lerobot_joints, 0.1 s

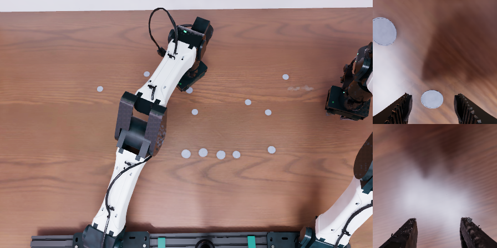R joints -18 117 86 -60 0 0, 358 -370 55, -2 1 -100, -31 -95 0, 38. L joints -25 151 138 -74 -5 -66, 476 59 30, 7 8 -99, 67 -74 -1, 31. Camera 30 25 906, 33 4 -94, 0 -100 -4
{"right_j1.pos": -17.6, "right_j2.pos": 117.5, "right_j3.pos": 86.2, "right_j4.pos": -60.1, "right_j5.pos": 0.3, "right_j6.pos": 0.1, "right_grip.pos": 39, "left_j1.pos": -24.8, "left_j2.pos": 151.4, "left_j3.pos": 137.7, "left_j4.pos": -73.9, "left_j5.pos": -4.6, "left_j6.pos": -65.7, "left_grip.pos": 32}

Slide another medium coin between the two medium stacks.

{"right_j1.pos": -17.6, "right_j2.pos": 117.5, "right_j3.pos": 86.2, "right_j4.pos": -60.1, "right_j5.pos": 0.3, "right_j6.pos": 0.1, "right_grip.pos": 40, "left_j1.pos": -23.9, "left_j2.pos": 152.5, "left_j3.pos": 137.4, "left_j4.pos": -72.6, "left_j5.pos": -5.1, "left_j6.pos": -66.2, "left_grip.pos": 32}
